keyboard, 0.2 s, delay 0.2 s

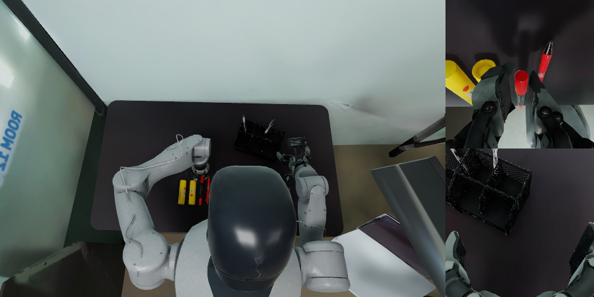R 295 1114 416, -10 59 80, 99 1 12, 121. L -108 1270 333, -1 96 -29, 100 0 -4, 14. Camera 1310, -1 93 36, 100 1 0

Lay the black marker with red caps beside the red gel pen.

L> a1 f7 w3 q1 x7
